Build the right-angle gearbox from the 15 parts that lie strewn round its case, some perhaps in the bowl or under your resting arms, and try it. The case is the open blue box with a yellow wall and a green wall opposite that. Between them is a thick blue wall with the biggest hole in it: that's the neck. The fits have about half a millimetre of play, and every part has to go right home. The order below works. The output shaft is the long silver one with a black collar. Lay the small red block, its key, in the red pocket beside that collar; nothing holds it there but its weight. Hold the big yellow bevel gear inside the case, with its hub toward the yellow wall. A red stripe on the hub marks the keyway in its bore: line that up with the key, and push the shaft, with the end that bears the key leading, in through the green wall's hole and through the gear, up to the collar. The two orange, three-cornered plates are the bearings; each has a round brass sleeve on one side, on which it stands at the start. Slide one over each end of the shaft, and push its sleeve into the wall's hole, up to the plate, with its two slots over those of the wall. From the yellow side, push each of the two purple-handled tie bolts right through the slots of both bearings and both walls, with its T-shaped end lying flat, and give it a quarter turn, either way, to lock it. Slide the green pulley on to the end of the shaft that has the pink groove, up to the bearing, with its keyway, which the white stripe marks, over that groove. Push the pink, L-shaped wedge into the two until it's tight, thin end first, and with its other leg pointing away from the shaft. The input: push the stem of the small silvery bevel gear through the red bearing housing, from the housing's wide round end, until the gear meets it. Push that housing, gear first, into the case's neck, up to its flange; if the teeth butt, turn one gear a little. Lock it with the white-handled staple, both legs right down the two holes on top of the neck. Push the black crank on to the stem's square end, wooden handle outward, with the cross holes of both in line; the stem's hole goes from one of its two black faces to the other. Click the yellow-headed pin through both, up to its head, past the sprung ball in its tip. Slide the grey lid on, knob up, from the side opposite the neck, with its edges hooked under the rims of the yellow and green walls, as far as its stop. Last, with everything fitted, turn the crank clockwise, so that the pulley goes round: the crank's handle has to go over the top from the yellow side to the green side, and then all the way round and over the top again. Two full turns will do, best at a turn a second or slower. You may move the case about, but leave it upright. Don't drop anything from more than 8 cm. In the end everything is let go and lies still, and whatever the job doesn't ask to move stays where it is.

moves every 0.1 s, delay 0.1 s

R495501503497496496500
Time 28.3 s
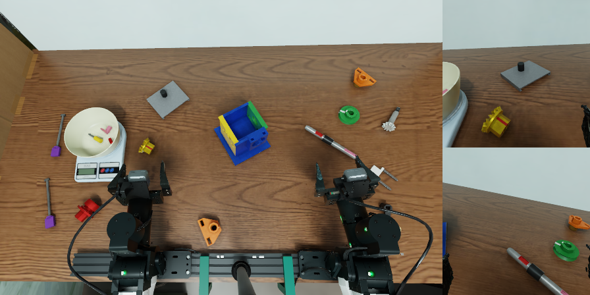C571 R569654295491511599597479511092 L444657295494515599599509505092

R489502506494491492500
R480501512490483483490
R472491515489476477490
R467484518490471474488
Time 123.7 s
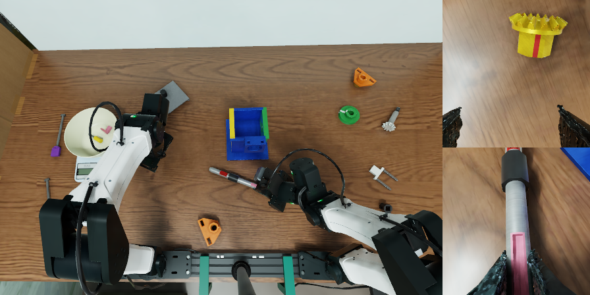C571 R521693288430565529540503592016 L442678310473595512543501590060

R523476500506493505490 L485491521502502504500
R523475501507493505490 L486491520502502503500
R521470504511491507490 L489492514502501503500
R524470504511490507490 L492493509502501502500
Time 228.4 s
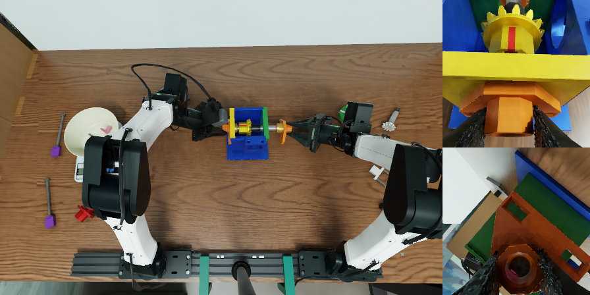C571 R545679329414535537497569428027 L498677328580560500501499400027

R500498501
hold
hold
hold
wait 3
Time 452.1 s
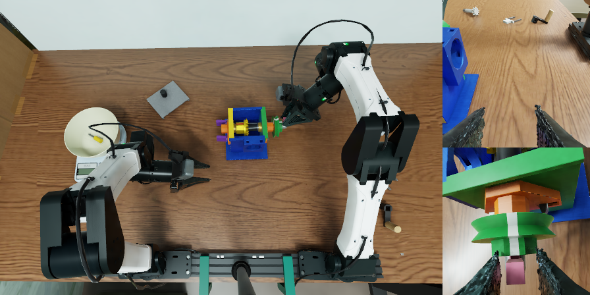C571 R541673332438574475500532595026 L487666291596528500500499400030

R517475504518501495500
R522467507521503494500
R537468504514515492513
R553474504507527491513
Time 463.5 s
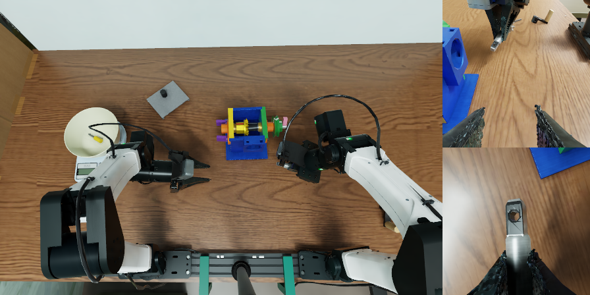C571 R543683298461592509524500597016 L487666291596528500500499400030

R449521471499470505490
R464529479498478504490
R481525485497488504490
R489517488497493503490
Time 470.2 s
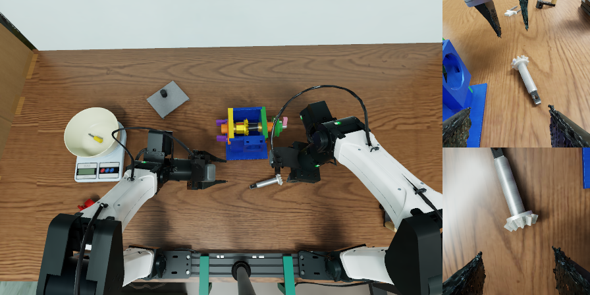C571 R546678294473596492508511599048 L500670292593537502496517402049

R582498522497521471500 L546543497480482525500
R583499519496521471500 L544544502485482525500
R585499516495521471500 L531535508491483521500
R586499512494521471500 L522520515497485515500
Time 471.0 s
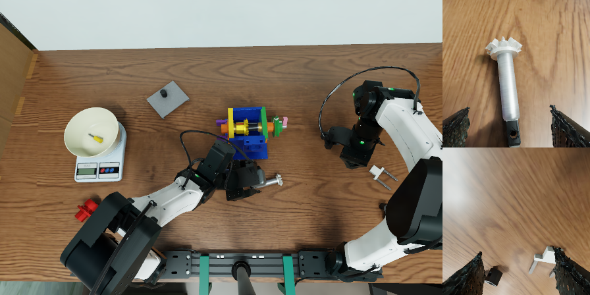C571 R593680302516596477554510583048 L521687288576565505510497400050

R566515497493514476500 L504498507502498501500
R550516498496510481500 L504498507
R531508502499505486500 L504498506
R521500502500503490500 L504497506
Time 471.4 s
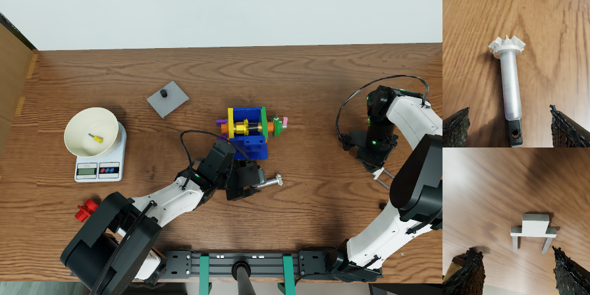C571 R611688300530589465567507574048 L521687288575565506511497401050

R515496502501502493500 L504497506
R513496503501502494500 L504497506
R512496503502502494500 L504497506
R512496503502502494500 L504497506
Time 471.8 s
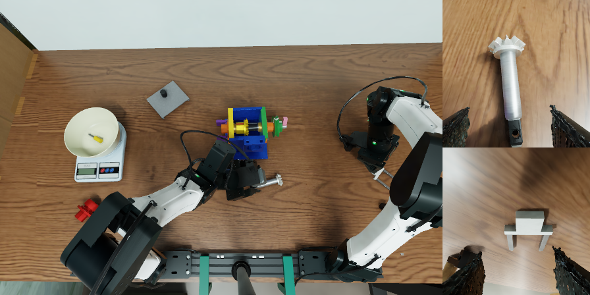C571 R611688300531588465567506574048 L521687289575565507511497401050

R512496503501502495500 L504498505
R512496502501501495500 L503499503
R512496503502501495500 L501500502
R512497503501501495500
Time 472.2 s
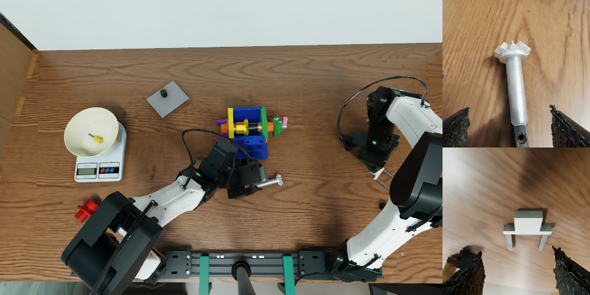C571 R612688300532588465568505573048 L522686290575566508512499401050

R512496502501501495500
R512496502501501495500
R512496502501501495500
R511497502501501495500
R511496502501501495500
R510497502501501496500
R509497503501501496500
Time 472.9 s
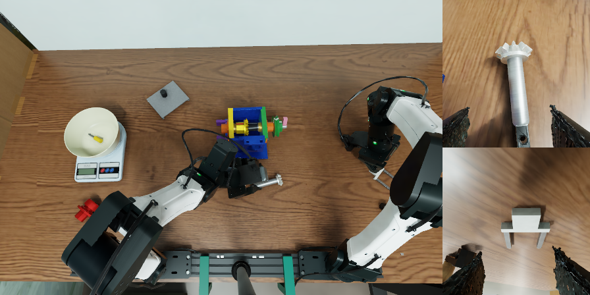C571 R612687300533588464568505574048 L522686290575566508512499401050

R508497503501501497500
R508497503501501497500
R507498502501501497500
R507498502501501497500
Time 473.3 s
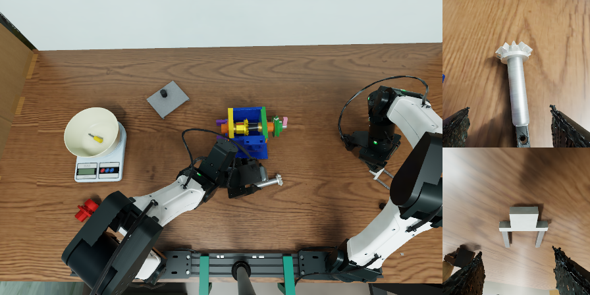C571 R613687300533587465568504573048 L522686290575566508512499401050

R507498502501501497500
R507498502501501497500
R507498502501501497500
R507498502501501497500
R507498501501501497500 L501505498500498500500
R506498502501501497500 L502509497500496500500
R505499501 L502518493499493501508
R503499502 L498527489496492503508
R503499501 L494531487494491504500
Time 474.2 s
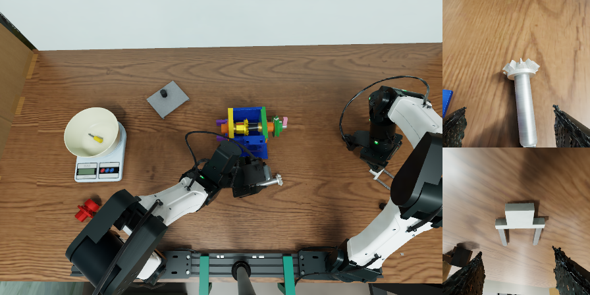C571 R614687300534587465568503573048 L526687291577562514515503401057

R503499501 L495527490494493504500
R502499501 L496522493495495504500
R502499501 L497519494496496503500
R502499501 L497515495497497502500
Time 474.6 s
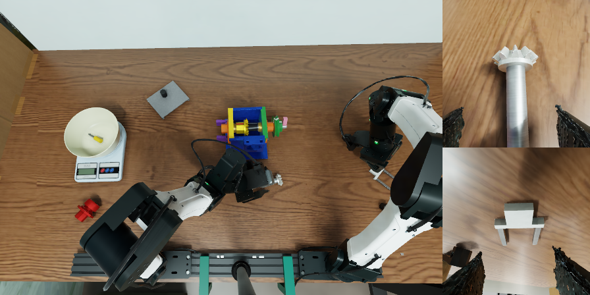C571 R614687300535587465568502573048 L527692290575564516520501402057

R502499501 L498513495497498502500
R503499501 L498514495497499503500
R502499501 L499512496498499502500
R502499501 L500508498
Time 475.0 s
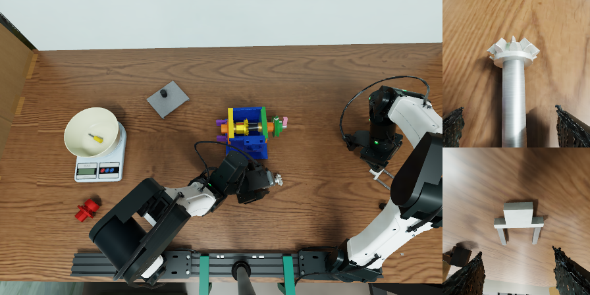C571 R614687300535587465568502573048 L528696289574565515520500402057

L500505499
L499504499
L499502499
hold
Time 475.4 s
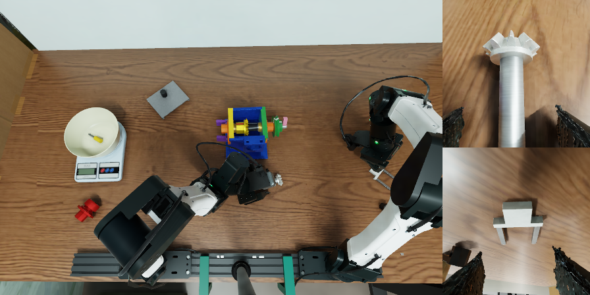C571 R614687300535587465568502573048 L528696289574566515521499402057

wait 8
L499501499
L499501499
L499501499
L498501499
L498501499
L499501499
L499501499
L498501499
L499501499
L499501499
L498501499
L499501499
L499501499
L499501499
L498501499500500500460
L498501499500500500460
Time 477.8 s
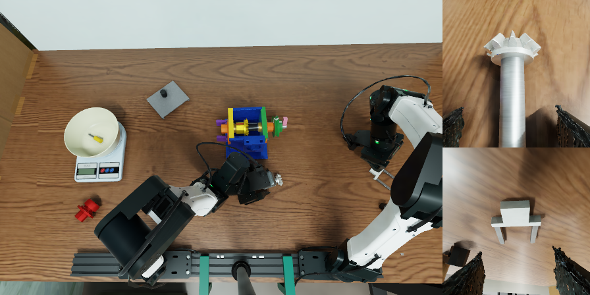C571 R615687301535587465568501573048 L528696289574565516521500402036

L498502498499500501464
L498502498499500501482
L498502498499500501485
L498502498499500501485
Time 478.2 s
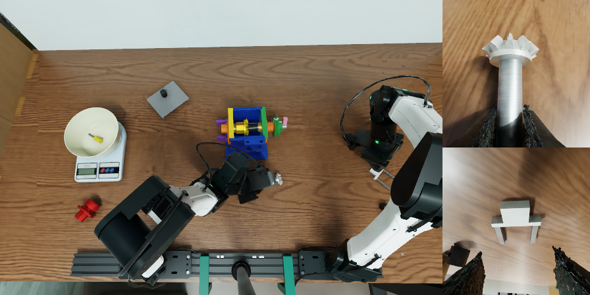C571 R615687301535587465568501573048 L528696290574565516522500402016

L498502497499500501485
L498502497
L498502497
L498502497
L498502497
L498502497
L498502498
L498502498
L498502498
L498502498
L498502498
L498502498
L498502498
L498502498
L498502498
L498502498
L499501498
L499501498
L499501498
L499501498
L499501498
L499501498
L499501498
L499501498
L499501498
L499501498
L499494499
L499488499
L499477500502503504490
L500468503505505507490
L501463510513511513490
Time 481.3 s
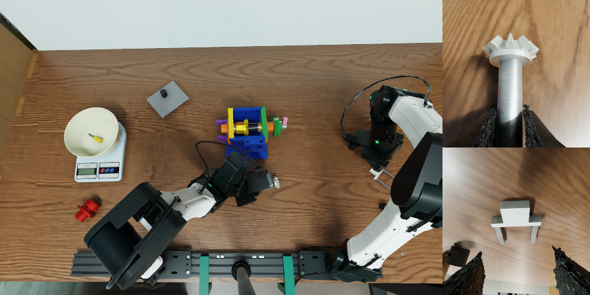C571 R615687301535587465568501573048 L524695285567574510520494402016

L503461517520517518490
L505459523525521521490
L506460526528524522490
L504464526528524523490
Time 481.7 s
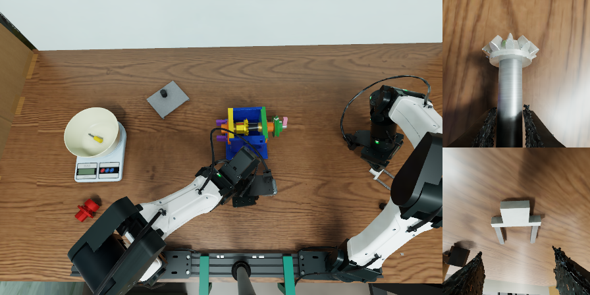C571 R615687301535587465568501573048 L520689283544590505500505400016

L501469526528524525490
L499474525526524527490
L498479525525523528490
L497483525524523529490
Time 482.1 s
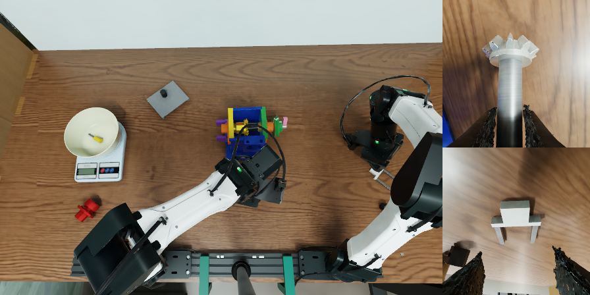C571 R615687301535587465568501573048 L518682284521597512474518405016

L496484524524522530490
L496485524523522530490
L496485524523522530490
L497486523523522531490
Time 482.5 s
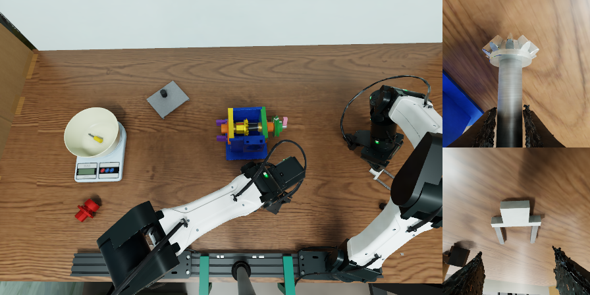C571 R615687301535587465568501573048 L514680285492596527445518419016

L497486522523522531490
L497489522522522531490
L497490522522521530490
L500496521519517524490
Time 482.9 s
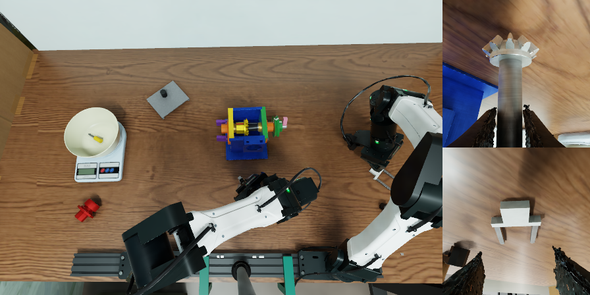C571 R615687301535587465568501573048 L510680286469583546423506437016

L503501518516513518490
L503505515511508511490
L503508512508505506490
L502506510506503503490
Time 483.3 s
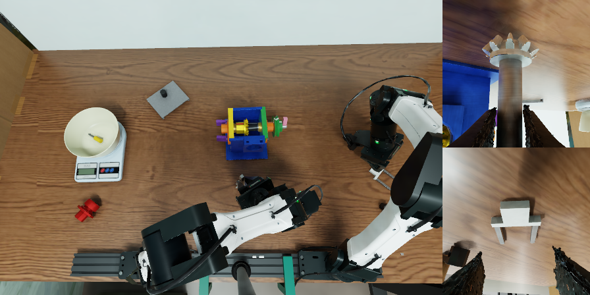C571 R615687301535587465568501573048 L510682288461571559415497448016

L502504508504502502490
L503502508504501502490
L504501507503501501490
L504501507504501500490
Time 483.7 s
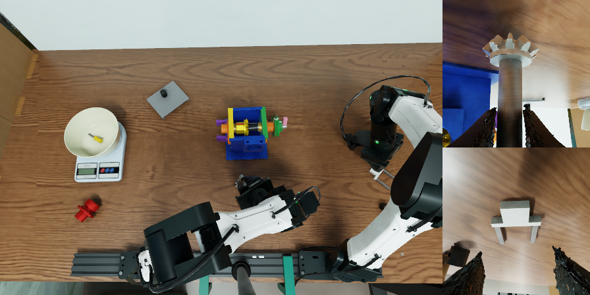C571 R615687301535587465568501573048 L509683289461570560414497448016

L505500508504501500490
L504500507503501500490
L504500507503501500490
L505500507503501500490
L504500507503501500490
L505502508504501500490
L506505509504501500490
L505506510504501500490
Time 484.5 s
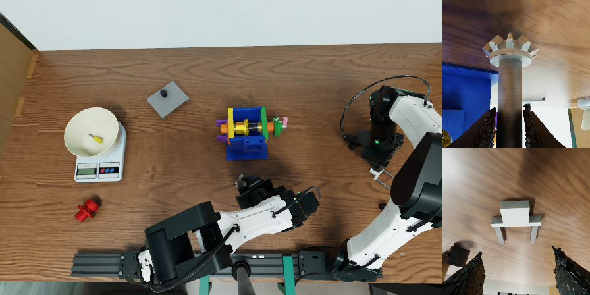C571 R615687301535587465568501573048 L510683289461569561414498448016

L504507510504502501490
L503507510505502502490
L503507511505501502490
L502506510504501502490
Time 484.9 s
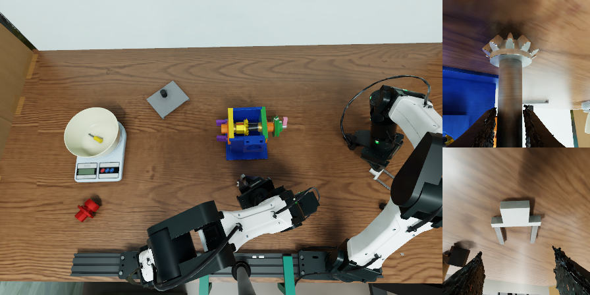C571 R615687301535587465568501573048 L511685290462569562414499449016

L502503509504501501490
L502503507503500501490
L501503507
L502503507
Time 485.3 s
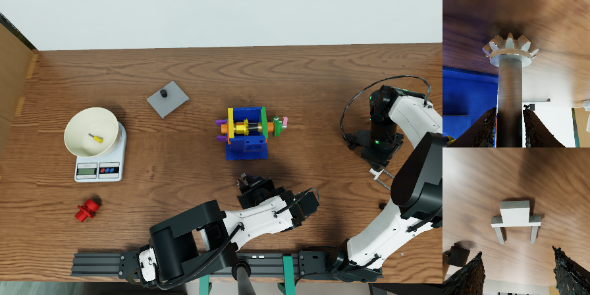C571 R615687301535587465568501573048 L511686290462568563414499450016

L503503507
L502503507
L503503507
L503502506
L503502506
L504501506
L504500505503501500490
L504500505503501500514
L504500505503501500505
L504500505503501500523
L504500505503500500517
L504500506503500500510
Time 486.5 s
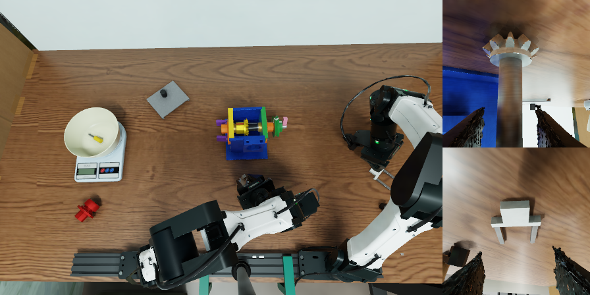C571 R615687301535587465568501573048 L511686290463567564413499450035

L504500506
L504500506
L504500506
L504499505
L504498504
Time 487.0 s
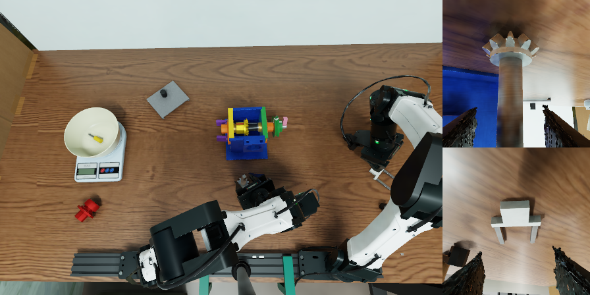C571 R615687301535587465568501573048 L511686290462567564413499450040

L507487500
L509477496
L511465493502499496500
L511457493503497492500
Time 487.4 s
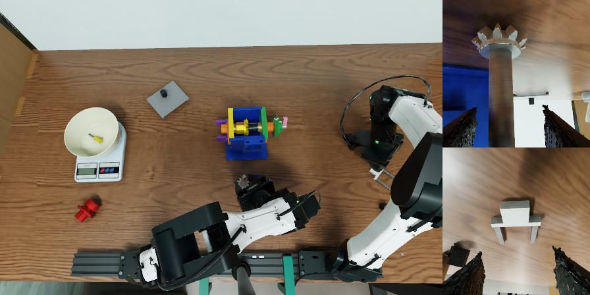C571 R615687301535587465568501573048 L510683289459565564413494451040

L498444495503492486500
L487434496503488481500
L475432495502484477506
L468437495502481475506
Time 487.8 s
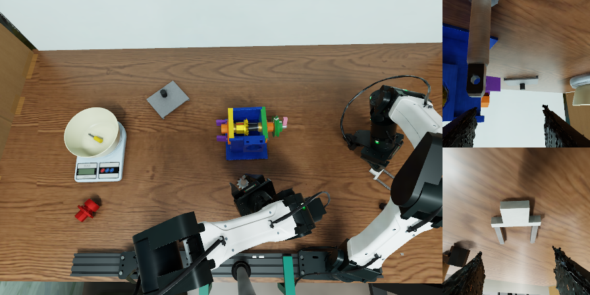C571 R615687301535587465568501573048 L505664285459567562416500445043

L458445495501477474507
L454449493500476474500
L450454491500474471506
L449458490501474469500
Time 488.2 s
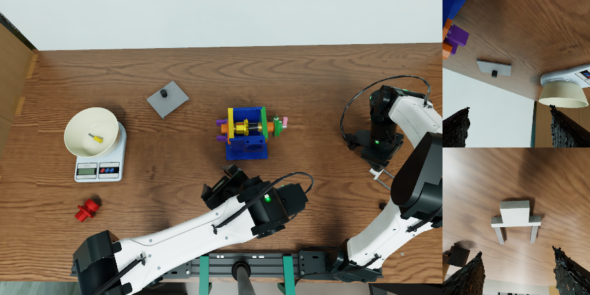C571 R615687301535587465568501573048 L488646283461575553433516428052

L445464488502473466506
L442470486502473466505
L438479484500473470500
L436488482496474475500
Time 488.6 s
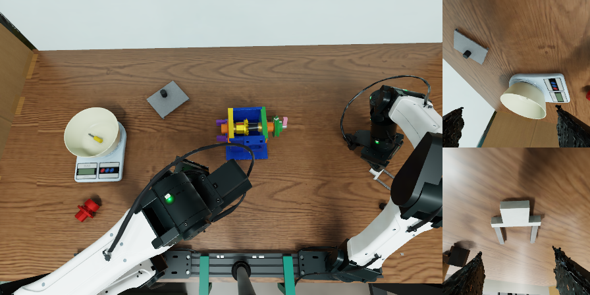C571 R615687301535587465568501573048 L469634281472583549464538415058

L437500481491477478500
L440507481489480478500
L445515481490484476500
L451519486495488473500
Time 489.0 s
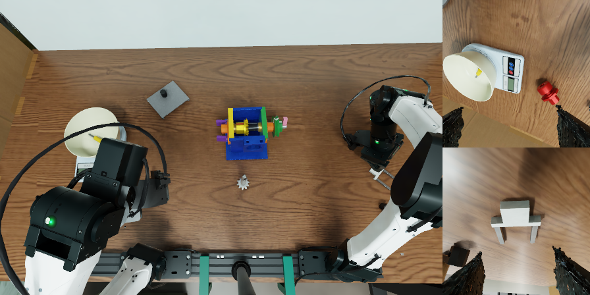C571 R615687301535587465568501573048 L441632275473590534512538408058

L457526490499492472500
L460530496503495472500
L462534501506492473500
L460535504508487474500
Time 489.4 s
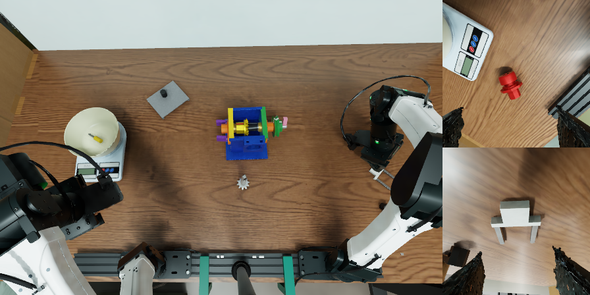C571 R615687301535587465568501573048 L418643268493597521550522416058

L460537503509484477500
L458540502508483479500
L459543501508484482500
L459547500507486484500
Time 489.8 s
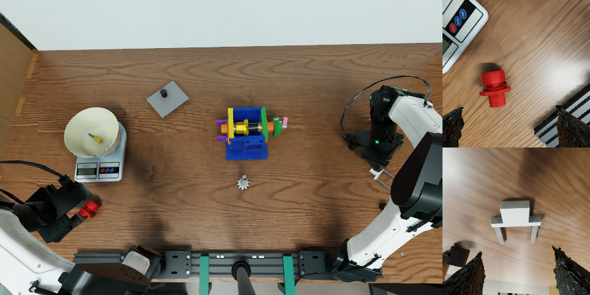C571 R615687301535587465568501573048 L402658266511597523571509430058

L464551499507489486500
L468554499507491487500
L478544501506494490500
L486533502506497493500
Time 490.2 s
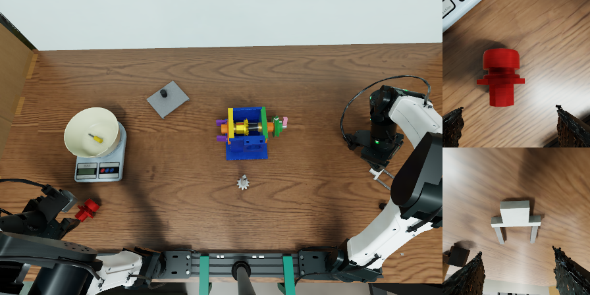C571 R615687301535587465568501573048 L389678264521594526580499440058

L492516504506498497500
L496507503506499498500
L498502504506499499500
L498500504506499500500
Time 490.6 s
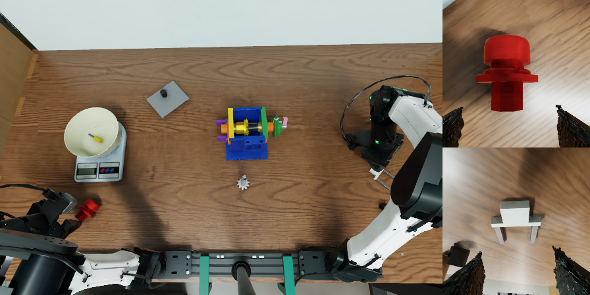C571 R615687301535587465568501573048 L388682264524593527580497440058

L498500504505499500500
L499500503505499500500
L499500503505499500500
L499500503505499500500
L498499503505499500500
L498499503505499500500
L498499503505499500500
L498499504505499500500
L498499504505499500500
L499499503504500500500
